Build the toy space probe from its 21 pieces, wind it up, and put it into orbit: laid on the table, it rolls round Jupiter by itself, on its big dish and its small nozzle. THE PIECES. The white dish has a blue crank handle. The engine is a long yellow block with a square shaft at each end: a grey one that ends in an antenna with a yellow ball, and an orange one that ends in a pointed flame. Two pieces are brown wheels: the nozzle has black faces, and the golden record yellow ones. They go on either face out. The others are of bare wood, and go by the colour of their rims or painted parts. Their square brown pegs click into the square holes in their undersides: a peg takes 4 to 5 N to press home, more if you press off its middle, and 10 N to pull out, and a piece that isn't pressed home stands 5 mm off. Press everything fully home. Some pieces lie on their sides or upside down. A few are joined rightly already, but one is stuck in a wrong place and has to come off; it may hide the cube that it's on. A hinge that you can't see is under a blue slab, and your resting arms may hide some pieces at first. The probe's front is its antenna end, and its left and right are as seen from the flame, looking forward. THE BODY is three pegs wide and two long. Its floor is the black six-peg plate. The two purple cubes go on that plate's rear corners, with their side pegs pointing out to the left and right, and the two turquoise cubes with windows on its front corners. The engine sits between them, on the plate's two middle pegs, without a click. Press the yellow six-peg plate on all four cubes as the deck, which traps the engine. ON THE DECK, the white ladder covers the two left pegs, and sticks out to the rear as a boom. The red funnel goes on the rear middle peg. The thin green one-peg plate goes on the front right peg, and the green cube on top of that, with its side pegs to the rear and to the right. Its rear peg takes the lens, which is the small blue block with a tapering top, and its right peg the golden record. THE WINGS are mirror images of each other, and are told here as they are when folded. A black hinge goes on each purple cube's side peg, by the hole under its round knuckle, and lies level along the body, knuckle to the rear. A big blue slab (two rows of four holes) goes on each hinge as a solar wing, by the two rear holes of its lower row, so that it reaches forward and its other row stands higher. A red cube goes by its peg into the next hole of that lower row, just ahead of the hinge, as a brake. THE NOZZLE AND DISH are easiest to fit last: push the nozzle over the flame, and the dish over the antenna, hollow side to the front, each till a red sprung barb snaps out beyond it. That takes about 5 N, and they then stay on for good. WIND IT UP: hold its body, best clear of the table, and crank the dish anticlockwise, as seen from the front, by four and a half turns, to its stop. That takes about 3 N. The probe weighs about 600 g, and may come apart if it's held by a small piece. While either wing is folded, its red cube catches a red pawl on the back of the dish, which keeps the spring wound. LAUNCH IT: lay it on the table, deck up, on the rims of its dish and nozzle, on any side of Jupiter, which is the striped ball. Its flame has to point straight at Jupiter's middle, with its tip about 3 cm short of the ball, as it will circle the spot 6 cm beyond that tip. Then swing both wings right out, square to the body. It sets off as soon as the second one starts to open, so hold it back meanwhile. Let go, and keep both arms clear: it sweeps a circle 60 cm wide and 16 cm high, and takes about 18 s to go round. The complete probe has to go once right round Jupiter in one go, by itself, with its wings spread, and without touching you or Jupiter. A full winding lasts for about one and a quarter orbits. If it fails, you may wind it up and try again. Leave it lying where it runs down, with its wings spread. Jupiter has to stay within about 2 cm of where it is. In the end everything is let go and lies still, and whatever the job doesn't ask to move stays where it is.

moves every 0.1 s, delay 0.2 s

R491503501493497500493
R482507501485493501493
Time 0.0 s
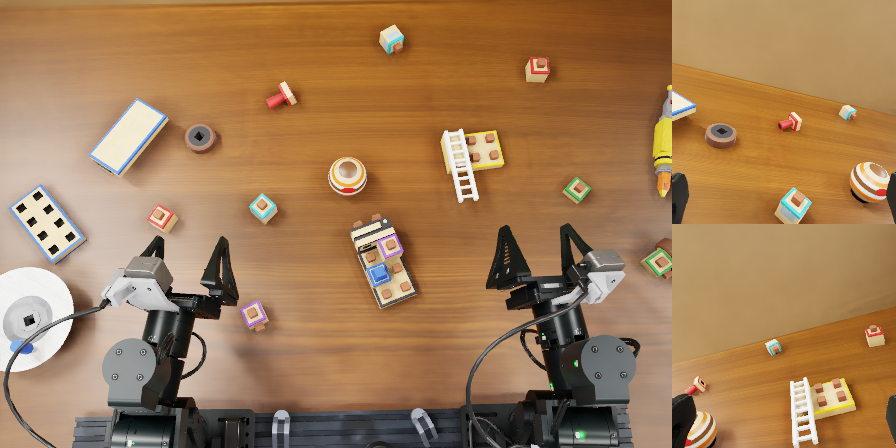C572 R563675308485502599594533513095 L450679302511507599595471491096

R477505501481491500489
R477492501484492500492
R477489501484493499489
R477492501484493498492
R477493501484494497489
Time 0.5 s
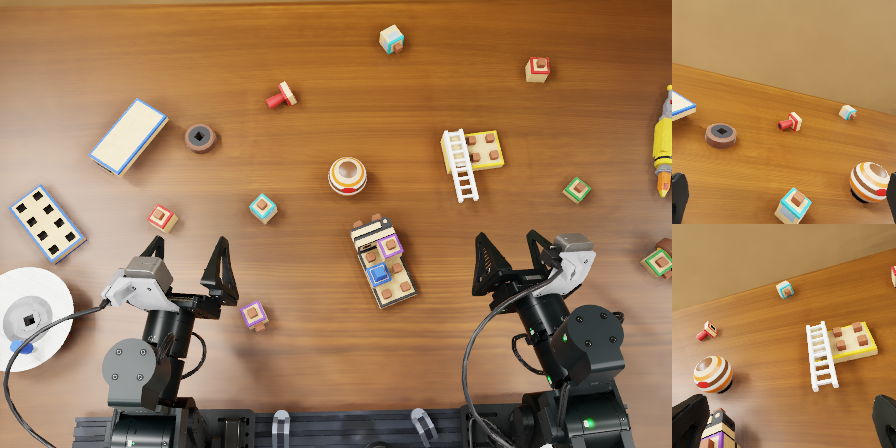C572 R553684308472533590592535516078 L450679302511507599595471491096

R477494501484494496492
R476494501485494495488
R476493502486494494491
R475494501486493493488
R475495501487493492492
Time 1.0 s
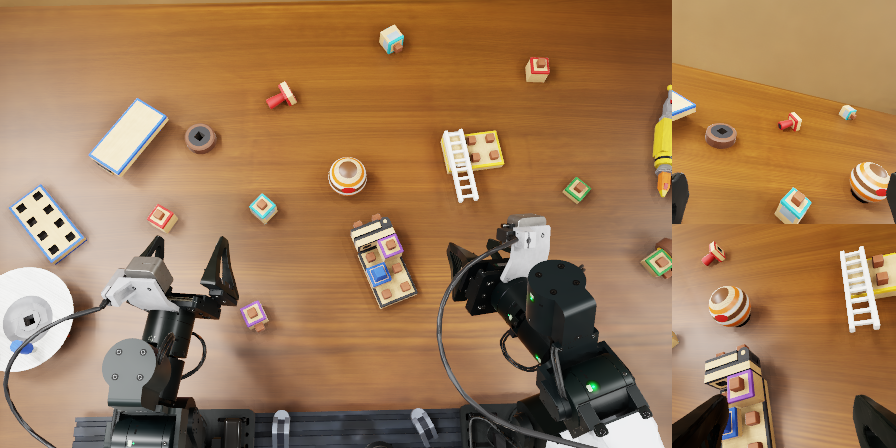C572 R542689305465561571593532519060 L450679302511507599595471491096

R474496500488493491488
R473497499488493490491
R473499499489493489495
R473500499490493488500
R473501497491493487500
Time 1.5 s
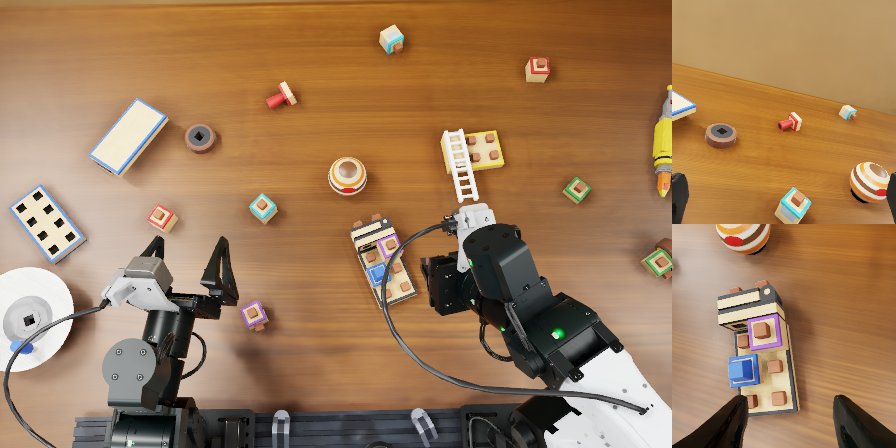C572 R531695300469584545594521526044 L450679302511507599595471491096

R472502497491493487500
R474503498493494487500
R477503499496495489500
R481501501498496491500
R487497504500498494500
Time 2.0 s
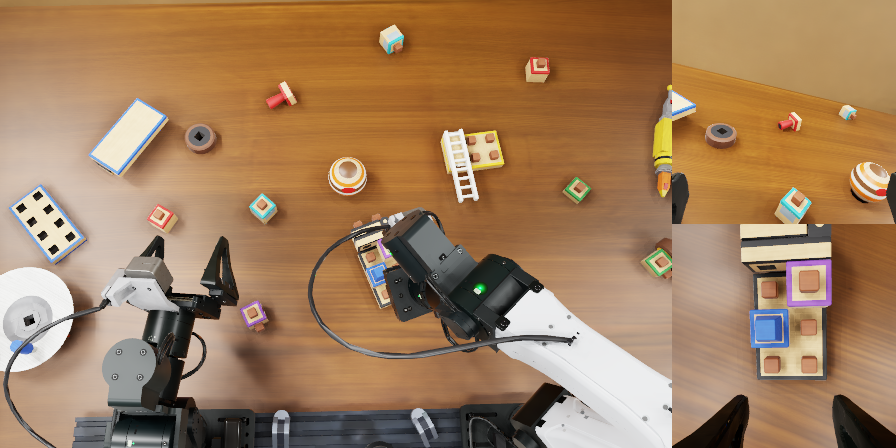C572 R522701295484595525593506537043 L450679302511507599595471491096

R490498507502500497500
R492500509503500499500
R492501509503501500500
R492502510503501501500
R493503509
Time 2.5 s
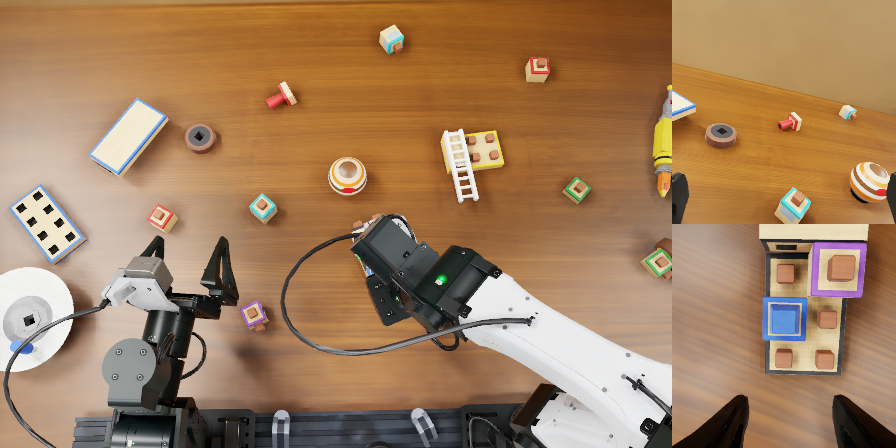C572 R519704294489597521592501540043 L450679302511507599595471491096

R494505507502500500500
R496507506
R498505504
R499503503
R500503502
